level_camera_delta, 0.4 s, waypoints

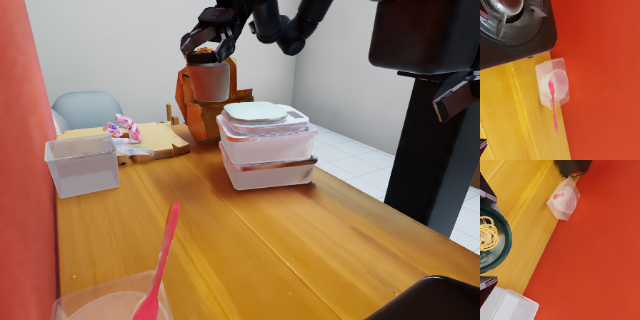R -78 61 651, -37 58 -73, -90 -1 44, 75. L 208 88 248, -80 58 -17, -21 -1 98, 107. Camera 341, 1 41 91, 100 -2 0

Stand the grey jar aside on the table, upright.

R397623522499551499480
